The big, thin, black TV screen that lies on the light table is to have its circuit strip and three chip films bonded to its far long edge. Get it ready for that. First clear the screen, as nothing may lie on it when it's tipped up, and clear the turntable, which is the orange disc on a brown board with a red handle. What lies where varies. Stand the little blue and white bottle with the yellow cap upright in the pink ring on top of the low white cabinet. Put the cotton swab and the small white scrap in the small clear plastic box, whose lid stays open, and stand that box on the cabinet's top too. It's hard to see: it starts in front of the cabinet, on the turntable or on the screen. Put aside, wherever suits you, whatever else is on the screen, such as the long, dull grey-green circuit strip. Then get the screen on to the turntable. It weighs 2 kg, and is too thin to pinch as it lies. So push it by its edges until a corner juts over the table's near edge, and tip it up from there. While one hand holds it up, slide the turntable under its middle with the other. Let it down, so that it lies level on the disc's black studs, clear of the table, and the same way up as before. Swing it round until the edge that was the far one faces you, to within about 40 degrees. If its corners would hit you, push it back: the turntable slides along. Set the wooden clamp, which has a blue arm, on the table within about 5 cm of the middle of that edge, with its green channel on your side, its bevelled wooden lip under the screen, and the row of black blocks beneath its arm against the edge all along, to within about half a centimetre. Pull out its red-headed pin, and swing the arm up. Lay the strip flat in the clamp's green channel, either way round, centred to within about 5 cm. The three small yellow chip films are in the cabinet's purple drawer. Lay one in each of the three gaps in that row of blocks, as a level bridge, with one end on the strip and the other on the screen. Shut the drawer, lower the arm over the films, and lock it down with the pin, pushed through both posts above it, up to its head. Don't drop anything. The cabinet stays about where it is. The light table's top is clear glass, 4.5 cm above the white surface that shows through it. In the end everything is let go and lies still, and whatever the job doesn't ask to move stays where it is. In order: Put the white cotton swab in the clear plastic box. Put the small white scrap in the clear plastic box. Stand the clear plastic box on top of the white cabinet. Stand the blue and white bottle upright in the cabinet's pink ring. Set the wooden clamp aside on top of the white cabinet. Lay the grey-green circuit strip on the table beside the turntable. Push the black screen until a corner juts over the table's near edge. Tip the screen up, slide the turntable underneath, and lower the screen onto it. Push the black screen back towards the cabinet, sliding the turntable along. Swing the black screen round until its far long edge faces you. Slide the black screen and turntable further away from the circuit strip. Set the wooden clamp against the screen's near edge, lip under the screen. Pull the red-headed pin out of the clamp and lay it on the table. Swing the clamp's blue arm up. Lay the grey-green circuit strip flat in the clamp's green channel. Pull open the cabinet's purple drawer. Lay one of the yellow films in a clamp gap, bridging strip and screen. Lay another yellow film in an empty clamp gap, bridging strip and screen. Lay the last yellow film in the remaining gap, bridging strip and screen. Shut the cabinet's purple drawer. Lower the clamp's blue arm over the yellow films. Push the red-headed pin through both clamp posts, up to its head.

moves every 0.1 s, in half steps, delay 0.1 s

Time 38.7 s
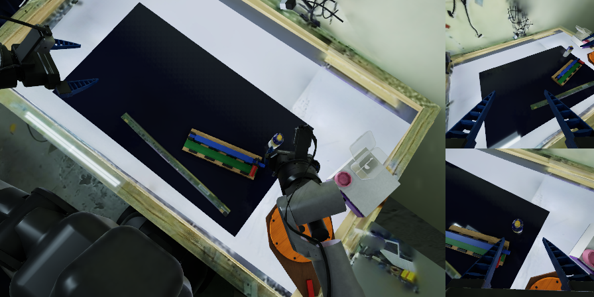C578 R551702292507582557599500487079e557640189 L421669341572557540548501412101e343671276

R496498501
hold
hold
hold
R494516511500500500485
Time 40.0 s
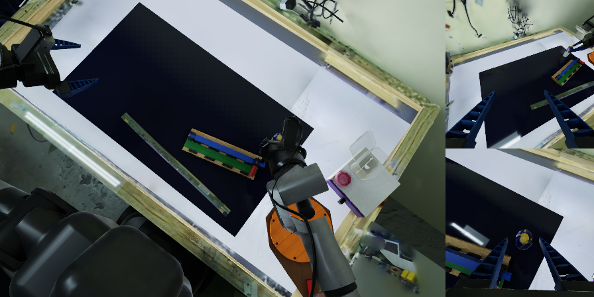C578 R549717303507581558599500489065e556647200 L421669341572557540548501412101e343671276

R500524511
R500514506
R500508500
hold
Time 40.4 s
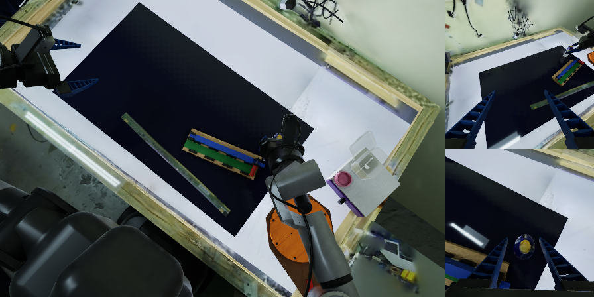C578 R549720305507582557599500489065e555649202 L421669341572557540548501412101e343671276

hold
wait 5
R500500500500500500460
R500498500500500500460
R500498500500500500460
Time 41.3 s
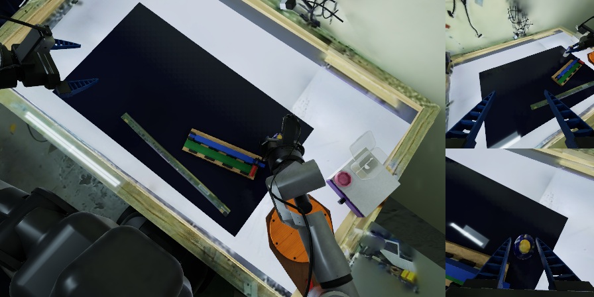C578 R549720305507582557599500489042e555649202 L421669341572557540548501412101e343671276

R500498500500500500467
R500498500500500500480
R500498500500500500481
R500498500500500500481
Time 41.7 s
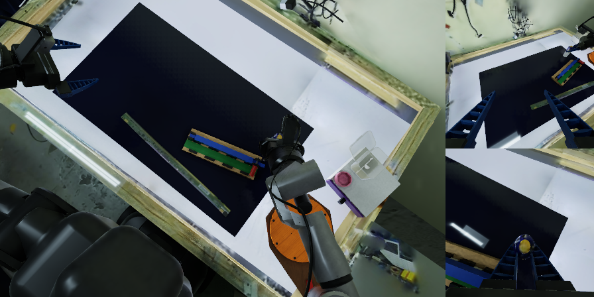C578 R549720305507582557599500489019e555648202 L421669341572557540548501412101e343671276

R500500500500500500481
R501474501
R503448500
R534434483503512500490
R561440462503520500490
R582456440500526500490
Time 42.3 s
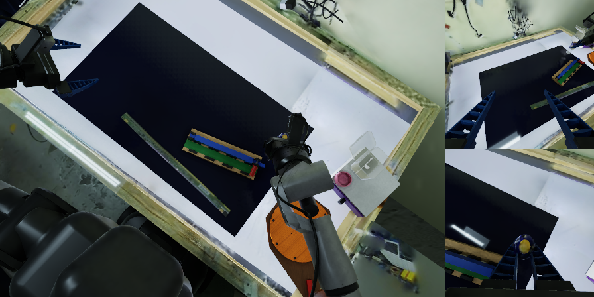C578 R553712302509582556599500484019e556645199 L421669341572557540548501412101e343671276

R587464435500528500490
R593470432501530499490
R592470433503530500490
R587472435500528500490
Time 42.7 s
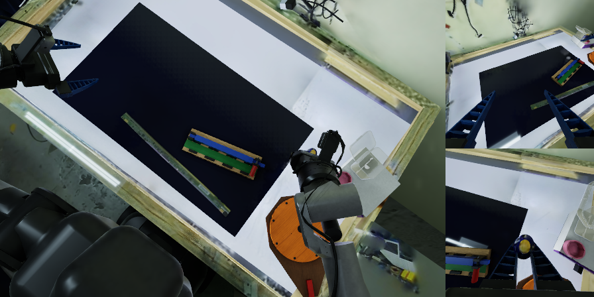C578 R571705288520582553593500464019e557641187 L421669341572557540548501412101e343671276

R583476439500526500490
R563480456501520499490
R547484467503516500490
R521492484501508501490
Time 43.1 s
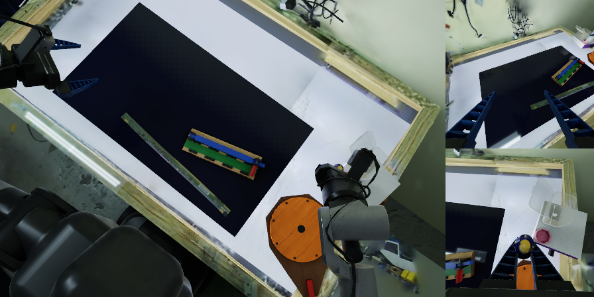C578 R586701277529582550586500449019e557639179 L421669341572557540548501412101e343671276

R508496494
hold
hold
hold
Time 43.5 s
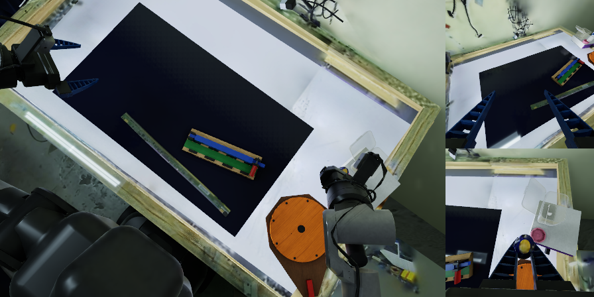C578 R588700276530582549585501447019e557639178 L421669341572557540548501412101e343671276

R513502499
R527504496
R547506490
R559506488
R551512488
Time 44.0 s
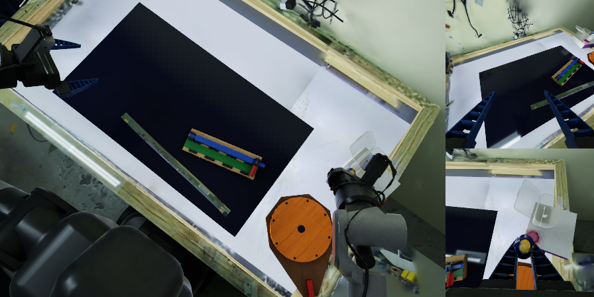C578 R595701274530582549585500448019e558640178 L421669341572557540548501412101e343671276

R535518493
R517526497
R506530500
R500532500
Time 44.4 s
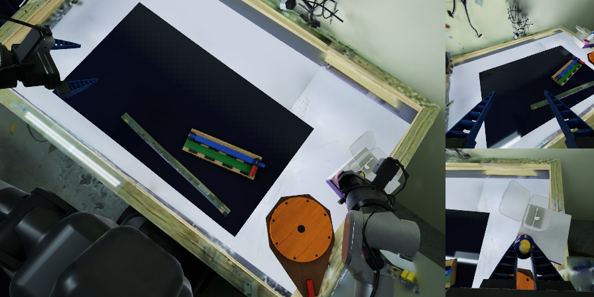C578 R601704273530582549585501447019e558642178 L421669341572557540548501412101e343671276

R499532499
R499526499
R499520499
R497510500499500499526
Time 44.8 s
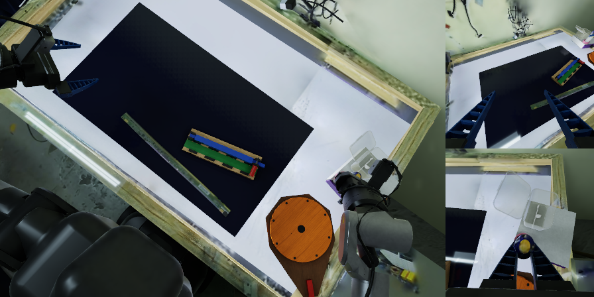C578 R601709273530582549585501447019e558644178 L421669341572557540548501412101e343671276

R497506500499500499526
R497504500500498500521
R499502499500500500505
hold
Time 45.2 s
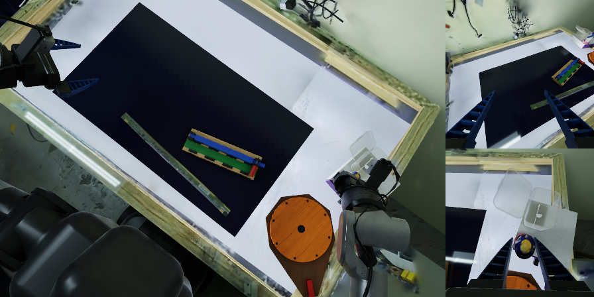C578 R601710273530582549585500447043e558644178 L421669341572557540548501412101e343671276

hold
hold
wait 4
R494486492
R489470483
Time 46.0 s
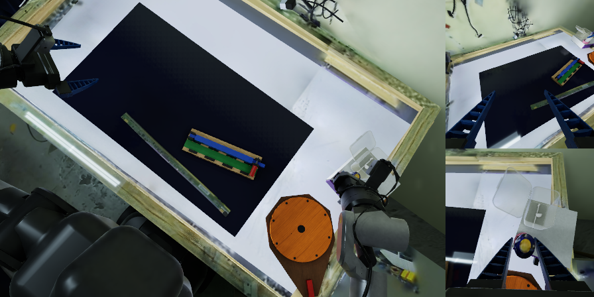C578 R601710273530582549585500447044e558643178 L421669341572557540548501412101e343671276

R483448475
R480434469
R469436475503492500500
R460446483503484500500
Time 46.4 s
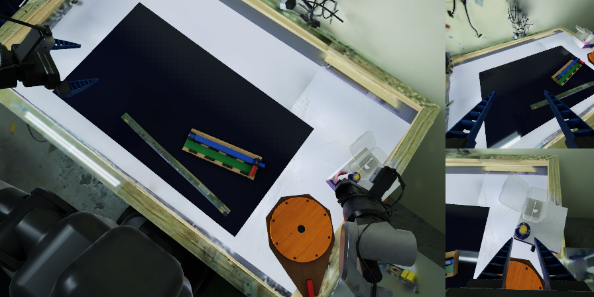C578 R597700267530582549585500448044e557640172 L421669341572557540548501412101e343671276

R429480509500464500495
R405508533500446500495
R393524543500438500500
R394528542500438500500
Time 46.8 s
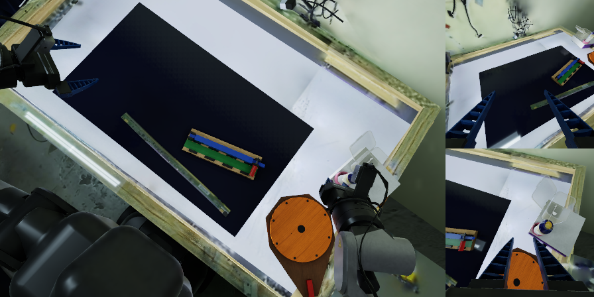C578 R581698269514582555597499476040e556639168 L421669341572557540548501412101e343671276

R393526543499440501500
R393526543499440501500
R393524543499440501500
R394526542499440501500
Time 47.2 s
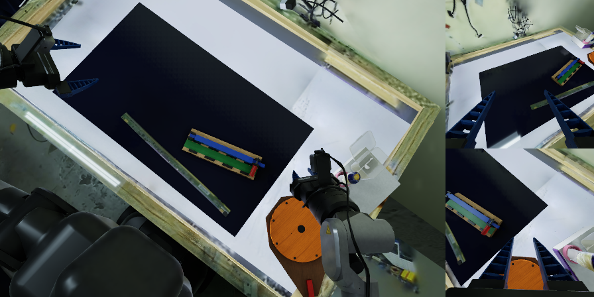C578 R559703277489583555598499521040e558642175 L421669341572557540548501412101e343671276

R393526543500438500500
R393526543499438501500
R393524543499440501500
R393524543499440501500
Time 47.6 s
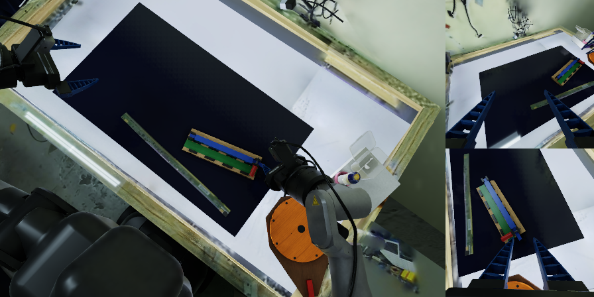C578 R538708285466584543578499563040e558647190 L421669341572557540548501412101e343671276

R398522540499442501500
R404518540500446503500
R427512531500462503500e466504574
R446508523500474500500e471496555
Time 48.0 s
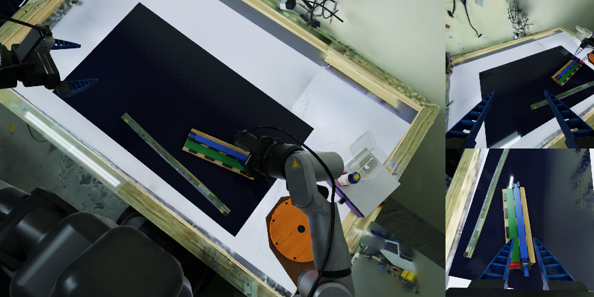C578 R518713292452584526547500588040e553653208 L421669341572557540548501412101e343671276

R479504513500486497500
R492500506
hold
R496498501
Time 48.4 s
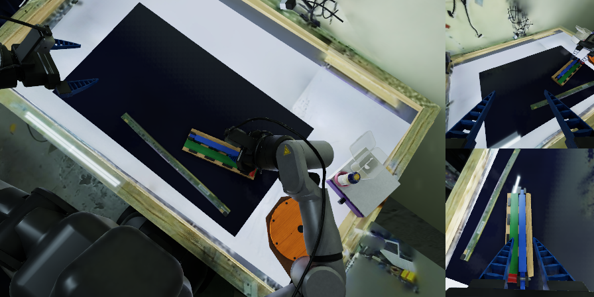C578 R514714294450584521539500592040e550652214 L421669341572557540548501412101e343671276

R496498501
R496498501
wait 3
R492508503
R484516504
R480528506
R479532504
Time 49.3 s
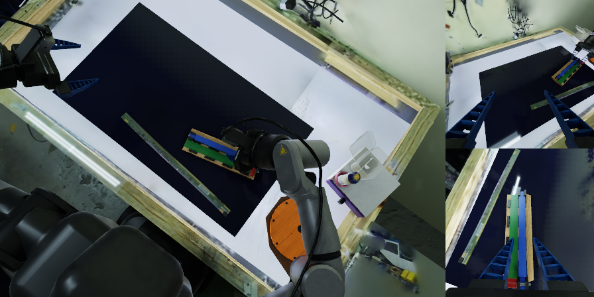C578 R511716295450584522539500592040e549653215 L421669341572557540548501412101e343671276

R480532503
R483528503
R487526504
R487524504
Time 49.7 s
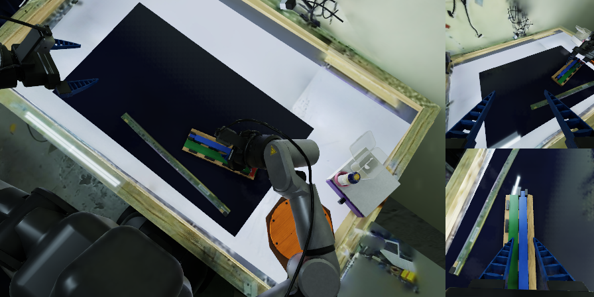C578 R508721296450584521539500592040e549655217 L421669341572557540548501412101e343671276

R492520503
R494514503
R499508501
R500504500
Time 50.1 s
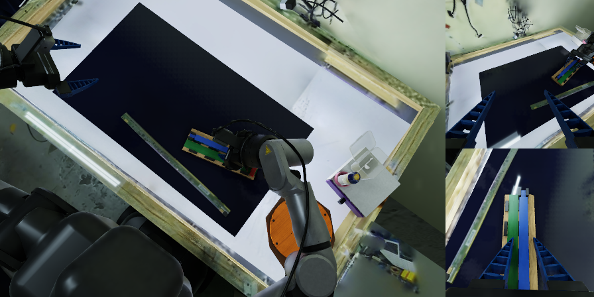C578 R506724297450584521539500592040e548657218 L421669341572557540548501412101e343671276

R503504500
R503504500
R503504500
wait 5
R500500500501500501460
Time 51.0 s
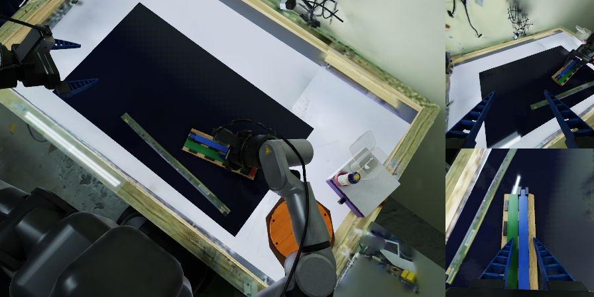C578 R506724297450584521539500592040e548657218 L421669341572557540548501412101e343671276

R500500500501500501460
R499498499500500500475
R500498500500500500483
R500498500500500500483
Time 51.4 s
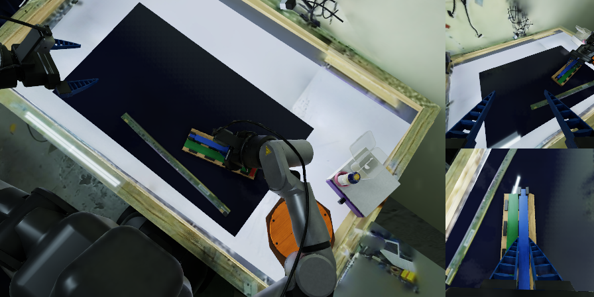C578 R506725297450584521539500592018e548657218 L421669341572557540548501412101e343671276

R500496500500500500483
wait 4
R501486499
R504476499
R507462499501502501490
R507452501
R507458501
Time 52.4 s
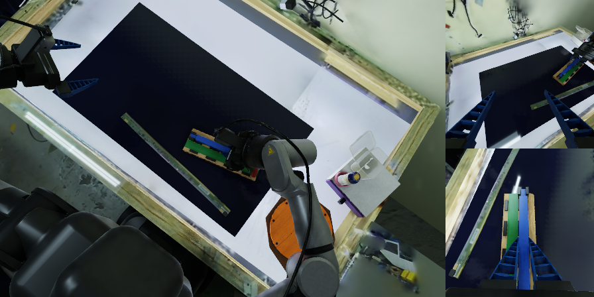C578 R507720296450584521539501592018e549655217 L421669341572557540548501412101e343671276

R503468503503502500490
R503482503
R500490503
R499494504
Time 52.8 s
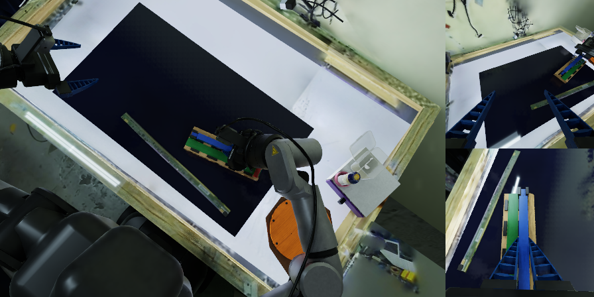C578 R508716296450584522540500592018e549653216 L421669341572557540548501412101e343671276

R499494504
R499494504
R499494504
R497494503
R497496503
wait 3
R517488491500512500490
R534480483500522500490
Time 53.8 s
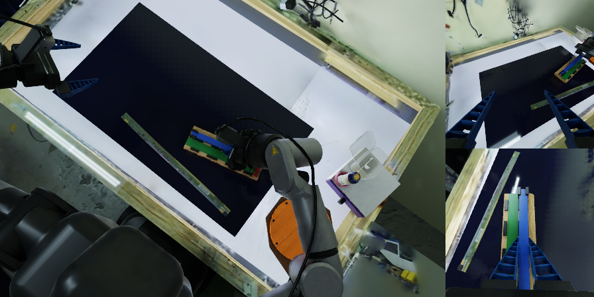C578 R508715296450584523542500591018e550652214 L421669341572557540548501412101e343671276

R561468467500534500490
R572462459500544500490
R582460454501546499490
R579460454500544497490
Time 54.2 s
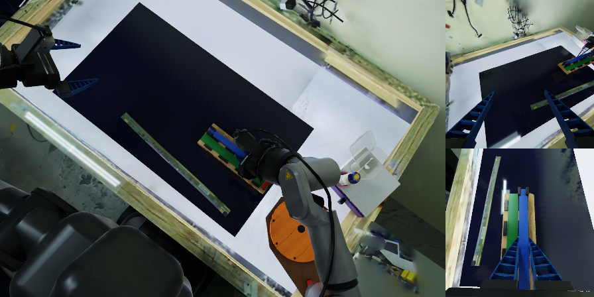C578 R520708290457583535565501576018e555647201 L421669341572557540548501412101e343671276

R579460454500546497490
R578458459501546499490
R578458456500546500490
R578458456501546499490
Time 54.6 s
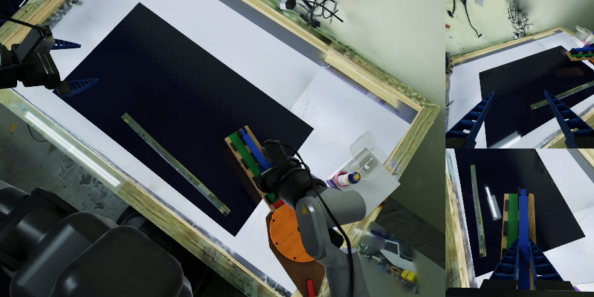C578 R536700281472583547587501550018e557640183 L421669341572557540548501412101e343671276

R580458456500546497490
R579458457500546497490
R582462460501546499490
R585466460500546500490
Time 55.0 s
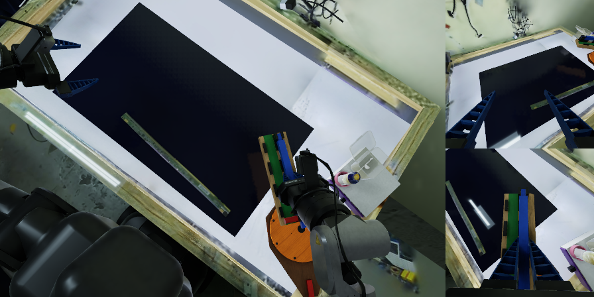C578 R552691272490584554598501518018e556636171 L421669341572557540548501412101e343671276

R592472461499546499490
R597474467500546497490
R602482471501544499490
R606488473500544500490
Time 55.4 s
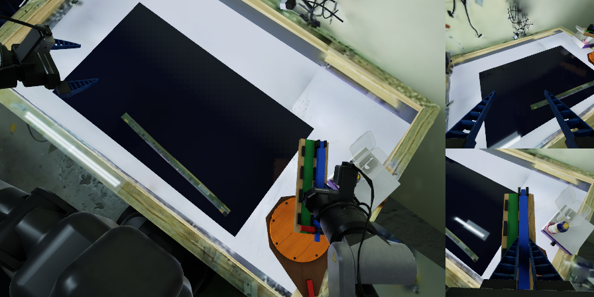C578 R570685265508584554599500485018e554634165 L421669341572557540548501412101e343671276

R613496474500546500490
R616498480499544499490
R614502481497542500490
R616504482500544500490
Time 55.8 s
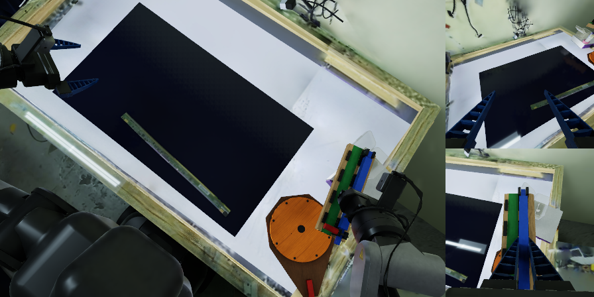C578 R593684261525584549589500454018e555634167 L421669341572557540548501412101e343671276

R613506482500542500490
R612510481497540500490
R596530488497532500490
R578548495500524500490
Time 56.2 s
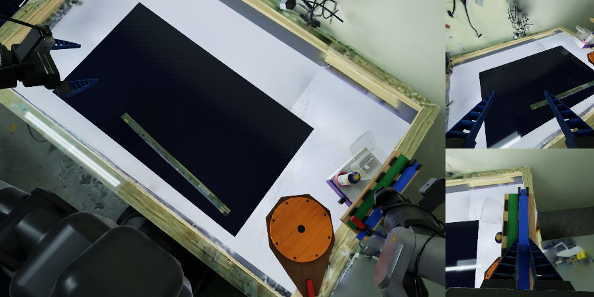C578 R616685258538584540572501431018e556636176 L421669341572557540548501412101e343671276

R561570501499516501490
R551582503497510500490
R528586503
R513582499
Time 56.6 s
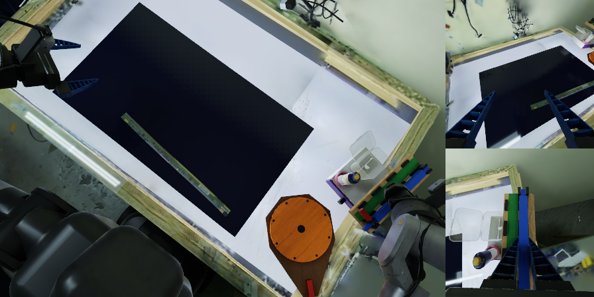C578 R627697259542583536565501424018e558641184 L421669341572557540548501412101e343671276

R503574497
R499568499
R499550496
R500534494
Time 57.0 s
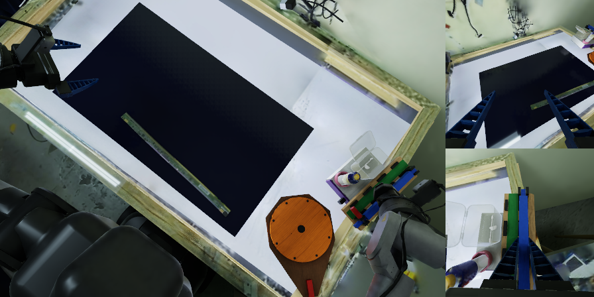C578 R628711260541584536565501424018e559645185 L421669341572557540548501412101e343671276

R501520496
R501516496
R500510497499500499518
R501506496499500499518
